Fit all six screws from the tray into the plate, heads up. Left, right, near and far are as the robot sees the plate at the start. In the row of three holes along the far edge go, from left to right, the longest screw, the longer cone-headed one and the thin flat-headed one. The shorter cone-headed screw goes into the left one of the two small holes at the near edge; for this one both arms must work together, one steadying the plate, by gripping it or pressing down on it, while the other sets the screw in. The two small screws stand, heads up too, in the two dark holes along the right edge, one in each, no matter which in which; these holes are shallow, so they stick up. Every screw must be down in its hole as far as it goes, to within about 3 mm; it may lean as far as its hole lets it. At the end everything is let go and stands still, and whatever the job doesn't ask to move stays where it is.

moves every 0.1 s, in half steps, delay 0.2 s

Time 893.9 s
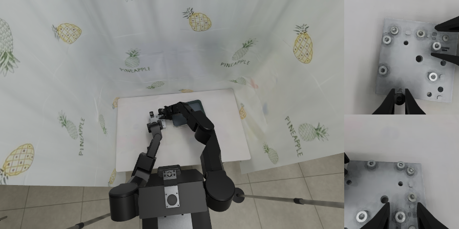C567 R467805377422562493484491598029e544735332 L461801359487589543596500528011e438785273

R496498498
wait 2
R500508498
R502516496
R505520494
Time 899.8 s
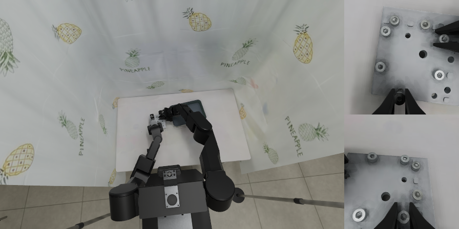C567 R467809376422561492483491598013e541736332 L461806357487589544596500527011e436786271

L504498498
L504496498
L504496498
L504496498
L504498498
L504498498
L504498498
L504500498
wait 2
L502498496
L505498494
L504500496
L502504498
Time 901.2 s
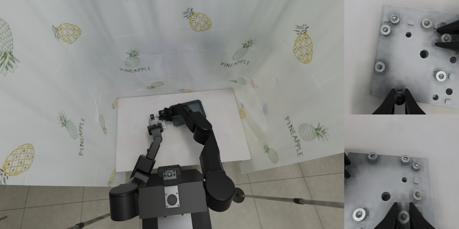C567 R467809375422561491482492598013e541736332 L461807357487589544596501528011e436786270

L502508498
L502512498
L504508498e489496507
L504506498e489496507
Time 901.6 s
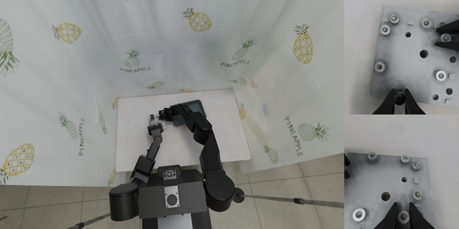C567 R467809375422561491482492598013e541736332 L461808357487589544596500528011e436786270

hold
L491500505
L491500505
L491500505
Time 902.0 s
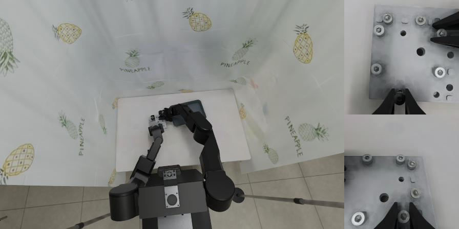C567 R467809375422561491482492598013e541736332 L463808356488589544596499528011e436786270

L491500505
L492500503
L494502501
L494502501
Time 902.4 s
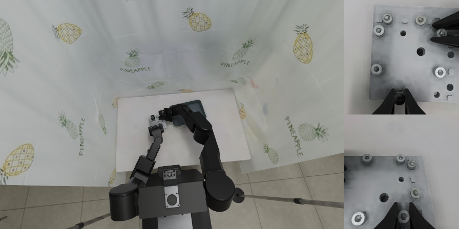C567 R467809375422561491482492598013e541736332 L463808356488589544596499527011e435786270

L494502501
L494502501
L494502501
L496502500
L496502500
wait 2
L498500502500498500514
L498500504500498500511
L501488506502500500506
L509474509
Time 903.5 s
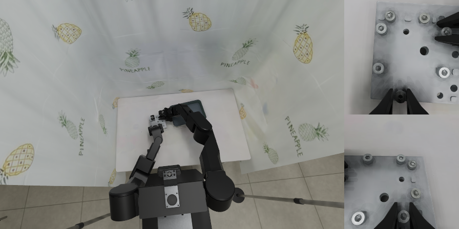C567 R467809375421561491483491598013e541736332 L462809356487589543596501528018e435786270

L509468513
L508462517506502499500e494490523
L508458517508502499500e492488523
L506458519508502501500
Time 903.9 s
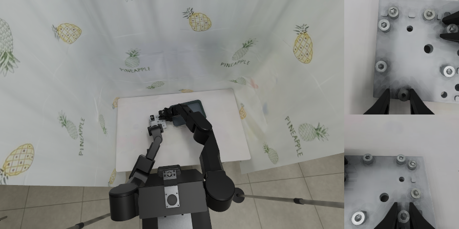C567 R467809375421561492483491598013e541736332 L461809355487591540596501528022e434785271

L510458517508500499500
L512460517508502499500
R498500500500500500518 L517468514508502497500
R498500500500500500518 L517472510508502497500
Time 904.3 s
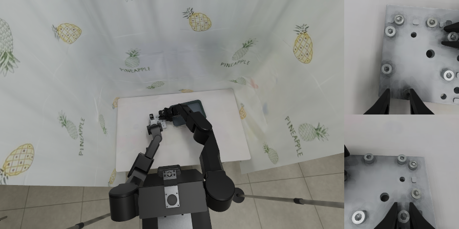C567 R467809375421561492483491598013e541736332 L460807357485591539596503529021e432784274

R496500498500500500512 L517474508508504497500
R495500493 L517474510508504497500
R495500493 L517476508506502497500
R497500494 L515482506504502496500
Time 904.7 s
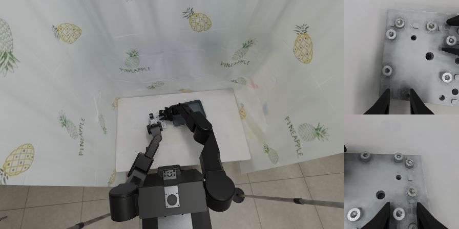C567 R468809377422562493484491598029e541736332 L460806357485591540596503529021e432784274

R496502496 L514484505
R496502496 L512490505
R496502496 L510494503
R496502496 L508498501
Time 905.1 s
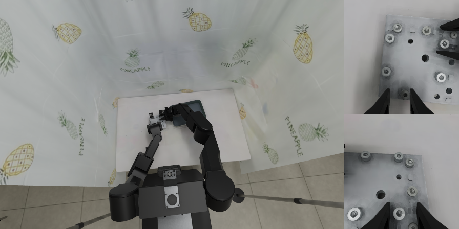C567 R468809377422562493484491598029e542736332 L460804358486590542596501528021e432784275

R496502496 L504500500
R496502496
R496502498
R496502496
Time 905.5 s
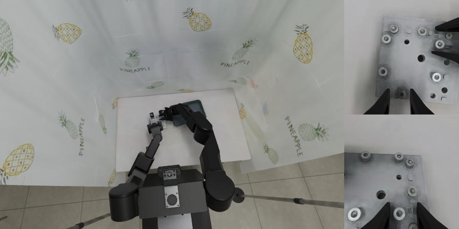C567 R468809376422562493484491598029e542736332 L461803358487590543596500528021e433784275

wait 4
R498492498 L502480504514512501500
R498484498 L503460508528526503500
R498470498 L496454502534532504500
R498462502 L483464494532530505500
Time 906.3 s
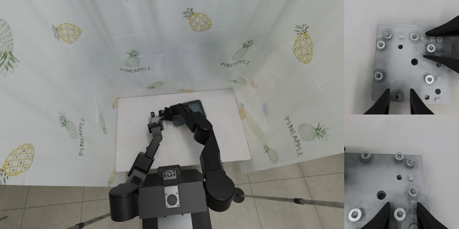C567 R468809376423563493483491598029e543736332 L464799361490586550598499521021e431784274

R520462518513494487500 L485474488529528507500
R541472530525488470500 L493468491530528505500
R552468542530484465500 L495486487516518504500
R554468544530484463500 L488508485
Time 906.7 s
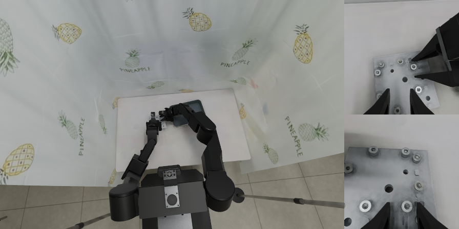C567 R472809375429570493481490598029e547735332 L464788364502570572600499498021e422783271

R550472539530484461500 L494520485
R551478533528484461500 L494520485
R551476535528484463495 L494518485
R552474538530484461495 L494518485
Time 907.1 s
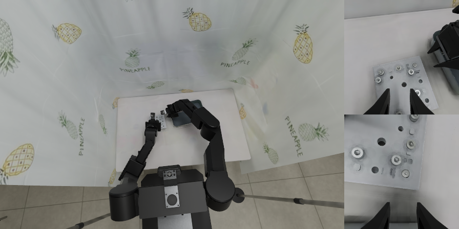C567 R483807382452588502467480592029e551728335 L464786364505566575600500494021e419783269

R554474538528484461492e509474507 L493516489
R553476536528484461492e506478505 L494506495
R522490524516492484492
R497500514506496499493
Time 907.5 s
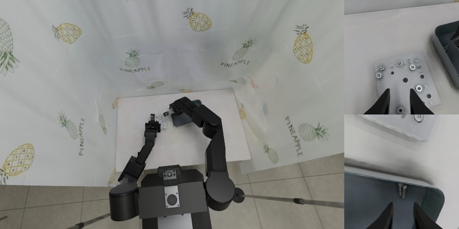C567 R495806387478596515451476584022e552723336 L463788362505567574600500493021e418783268

R499536512504500498495
R499564510
R496558498
R496530500
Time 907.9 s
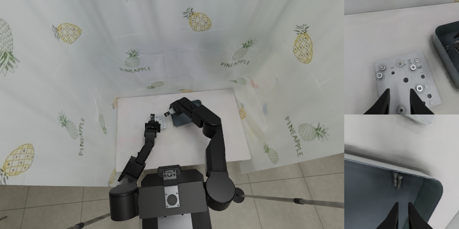C567 R498808391483596522447473580010e551723336 L463788362505567574600501493021e418783268

R497498514
R498484520
R498484516
R496484516
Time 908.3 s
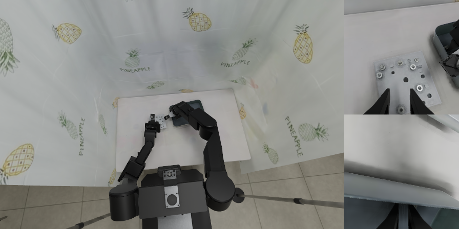C567 R497819388484597519447475581010e546728335 L463788362505567574600501493021e418783268

R496484516
R497486514
R497492508
R500498504
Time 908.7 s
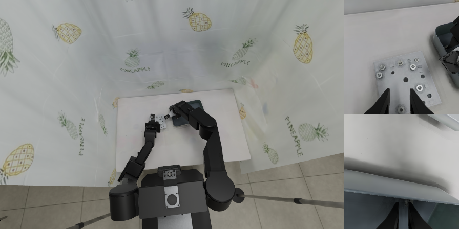C567 R497818389485597520447475581010e546728335 L463788362505567574600500493021e418783268

hold
hold
hold
hold
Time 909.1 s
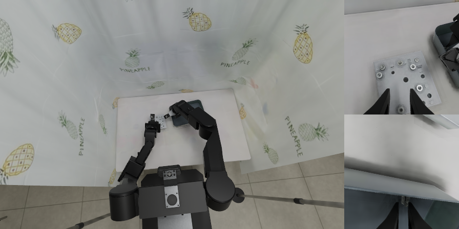C567 R497817390485597521447474581010e545727335 L463788362505567574600500493021e418783268

R502502500496500500500
R504506500492500499500
R508508505492500499500
R510508505492502499500
R512506505
R510502505
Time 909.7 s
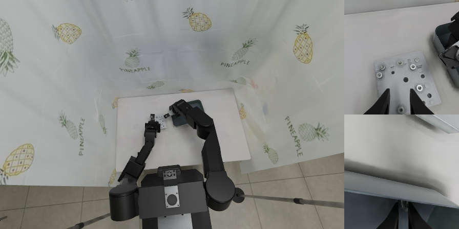C567 R496818390483597516446477581010e541726335 L463788362505567574600500493021e418783268

hold
hold
hold
R502504500
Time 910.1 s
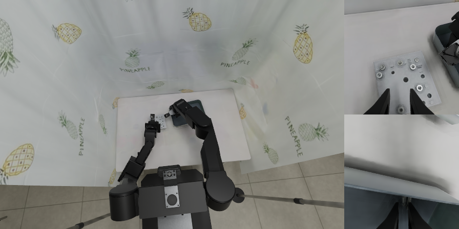C567 R497818391484598515447479582010e539726335 L463788362505567574600500493021e418783268

R502506500
R502510500
R498512498
R496514496
R498514496
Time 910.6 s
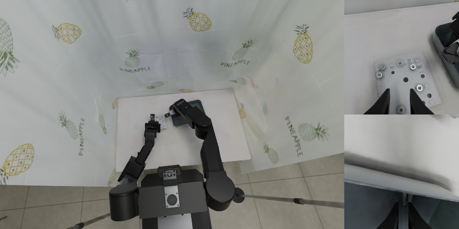C567 R498819391484598515447479582010e538726335 L463788362505567574600500493021e418783268

R501514494
R503516490
R501516488
R499514488
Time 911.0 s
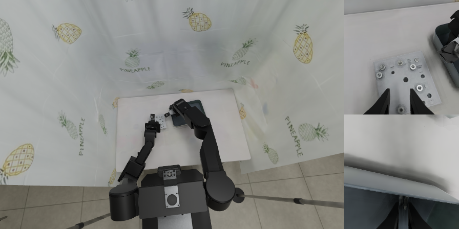C567 R498819392484598516447478582010e537726335 L463788362505567574600500493021e418783268

R499512490
R499510492
R499510492
R501510492
R501508492
R501508494
